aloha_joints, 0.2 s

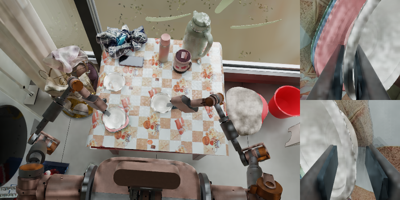R joints 134 -72 -128 -74 67 74 42, 499 -110 35, 17 62 -77, -20 -74 -64, 28. L joints -115 -68 122 -94 -68 98 -12, 418 258 55, -28 -52 -81, -37 -72 59, 8. Camera 6 -1 1299, 38 1 -92, 6 -100 1
[-2.006, -1.183, 2.135, -1.645, -1.191, 1.719, -0.218, 0.11, 2.339, -1.254, -2.235, -1.285, 1.163, 1.286, 0.741, 0.36]

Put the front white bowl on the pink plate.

[-2.006, -1.183, 2.135, -1.645, -1.191, 1.719, -0.218, 0.11, 2.339, -1.254, -2.235, -1.285, 1.163, 1.286, 0.741, 0.32]
